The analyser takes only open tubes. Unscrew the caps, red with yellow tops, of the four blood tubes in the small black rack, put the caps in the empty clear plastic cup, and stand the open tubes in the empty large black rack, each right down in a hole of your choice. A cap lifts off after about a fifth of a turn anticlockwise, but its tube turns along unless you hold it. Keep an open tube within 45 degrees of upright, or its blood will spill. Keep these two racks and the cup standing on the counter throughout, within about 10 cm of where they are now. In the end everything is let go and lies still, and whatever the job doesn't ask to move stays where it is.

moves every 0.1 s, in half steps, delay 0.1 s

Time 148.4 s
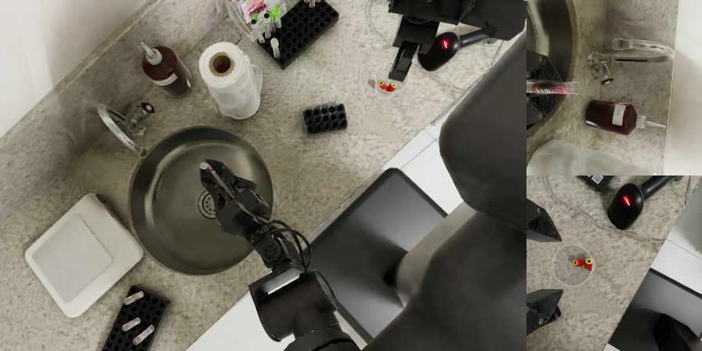C578 R540681331500600500470500404055e605589360 L436697279430532564565491576012e522641170

L394512299490440500490e536474478
L433504305490448500490e535474480
L431490262493436502490e538470479
L442488256489438504490e536468478
L480494349492462501490e523480488
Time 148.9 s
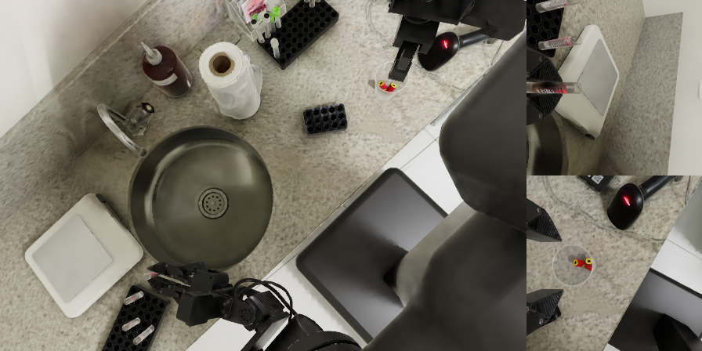C578 R540681331500600500470500404055e605589360 L412696219406533511511498599012e530635165

L496498439497486500490e511492496
L500500487
hold
hold
hold
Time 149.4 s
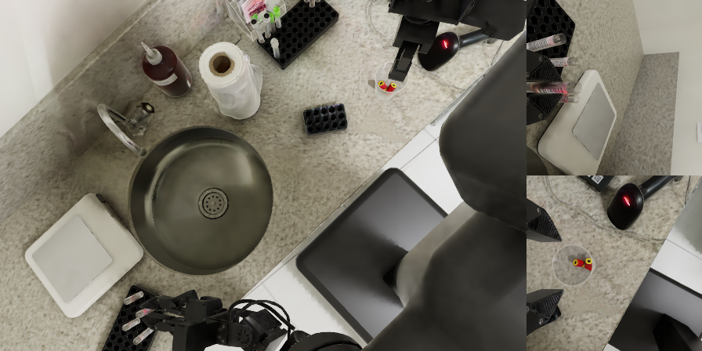C578 R540681331500600500470500404055e605589360 L411696211406533505505500600012e531633163

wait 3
L498512499
L498522499
L499528502e466504488
L499526504e456502482
L496528507
L498530506
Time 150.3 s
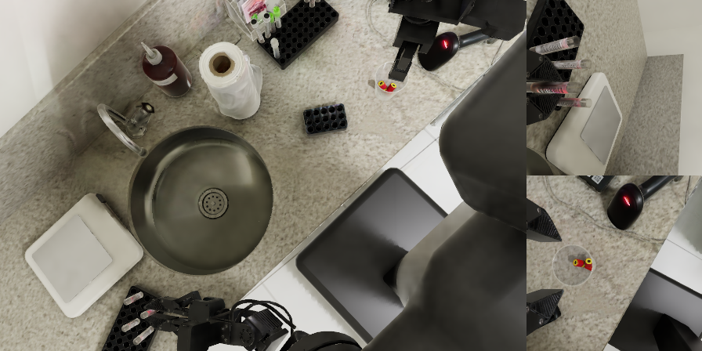C578 R540681331500600500470500404055e605589360 L411702210406534505505500600012e526634162

L498520506e469504493
L499510504e466498485
L498502506499502502520
L501502506500502500520
L499500504500502500516
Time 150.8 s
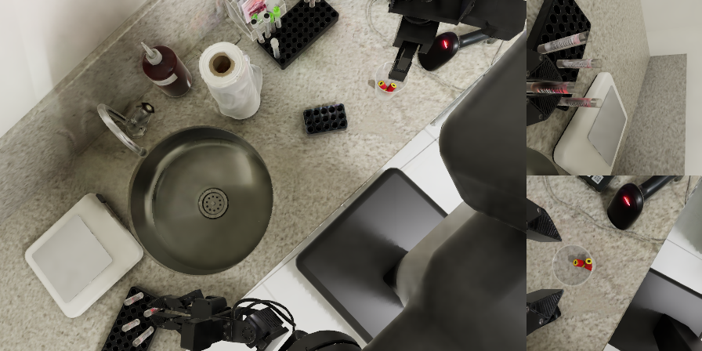C578 R540681331500600500470500404055e605589360 L411705210406533505505500600024e522635162

L499498504500500500506
hold
hold
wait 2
L509496502
L518492500
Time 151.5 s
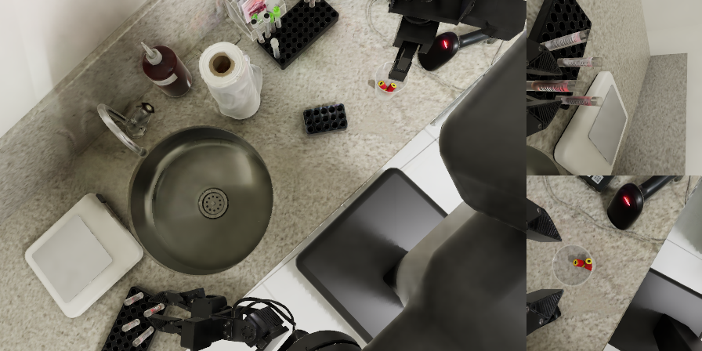C578 R540681331500600500470500404055e605589360 L411704211406533505505499600029e522634161

L528494497
L531494494e495480478
L529494496498500499510e489480475
L523496498498502499510
L520496498500502500508
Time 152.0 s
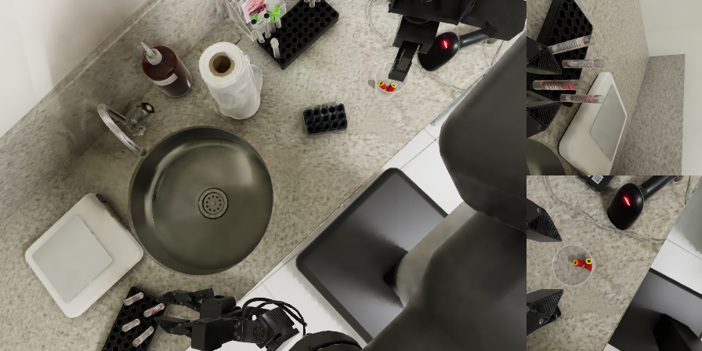C578 R540681331500600500470500404055e605589360 L417702211406533505505500600036e522632158

L511498496
L511500496500500500513
L513498497500500500513e490492490
L514498496501500498510e490490487
L511498499
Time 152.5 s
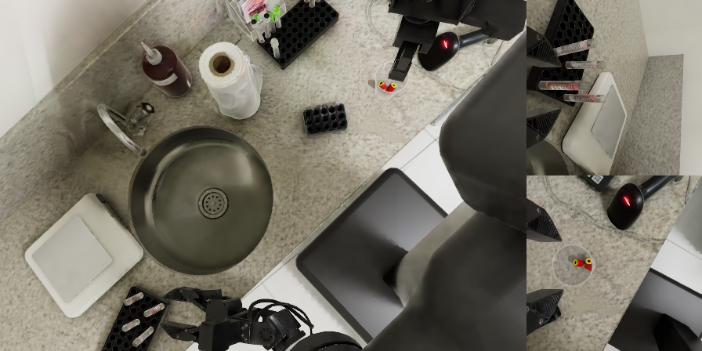C578 R540681331500600500470500404055e605589360 L420702211406533505505499600051e522630157

L513498497
L510498498
L505500497
L503500497
L503500497
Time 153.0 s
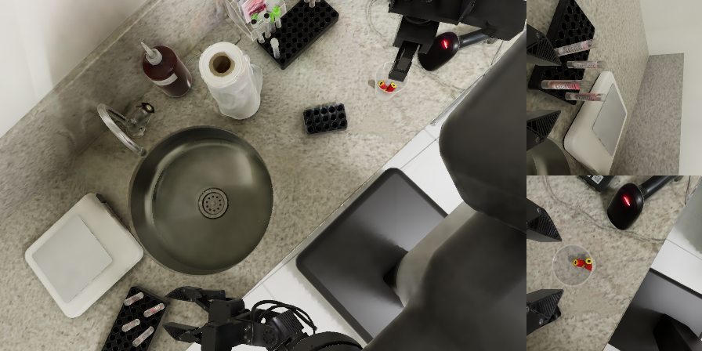C578 R540681331500600500470500404055e605589360 L421701211406533506506499600052e522629156

L503500497
L503502497
hold
hold
hold
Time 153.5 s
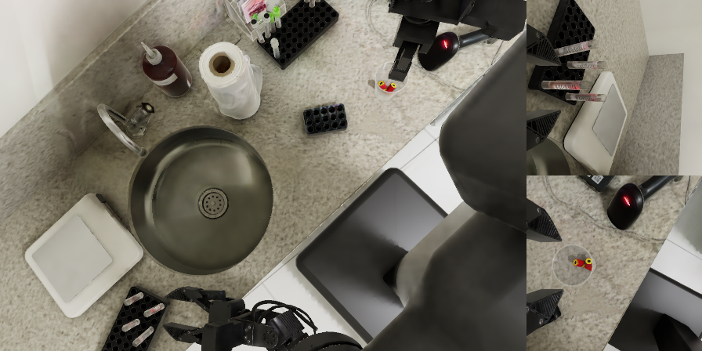C578 R540681331500600500470500404055e605589360 L421701211406533506506499600052e522629156

hold
hold
hold
hold
hold
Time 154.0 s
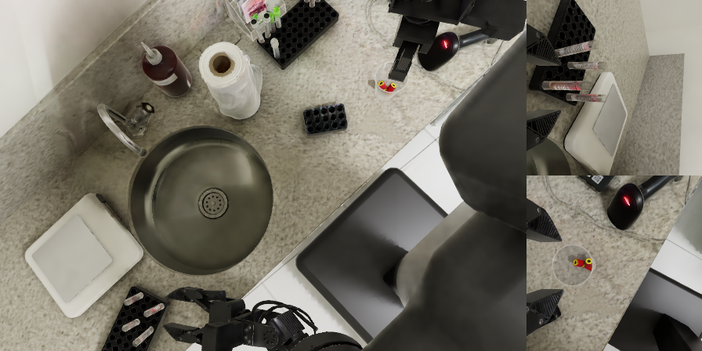C578 R540681331500600500470500404055e605589360 L421701211406533506506499600052e522629156

done
